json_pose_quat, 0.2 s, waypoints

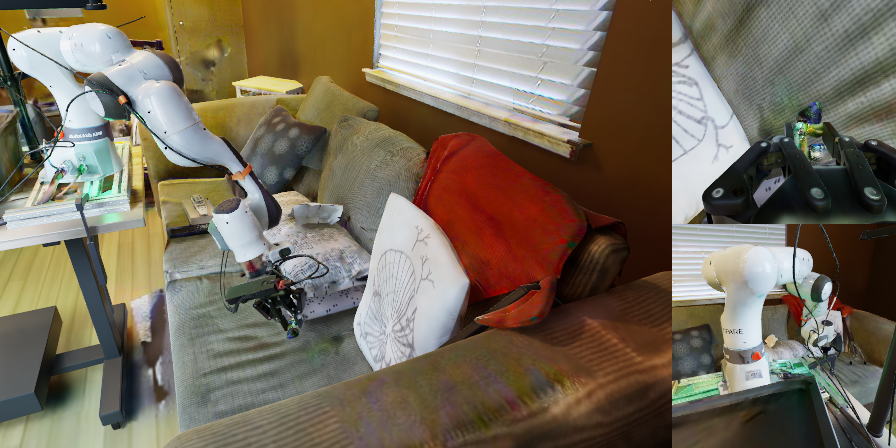R 407 -591 -319, 32 -25 -91, -75 51 -41, 37. Camera 194 -1394 424, 33 81 -48, 92 -38 0
{"arm": {"position": [0.407, -0.591, -0.319], "rotation": [0.086, -0.454, 0.866, -0.192], "gripper": 0.037}}

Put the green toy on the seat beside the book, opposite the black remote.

{"arm": {"position": [0.410, -0.584, -0.317], "rotation": [0.093, -0.457, 0.864, -0.190], "gripper": 0.024}}
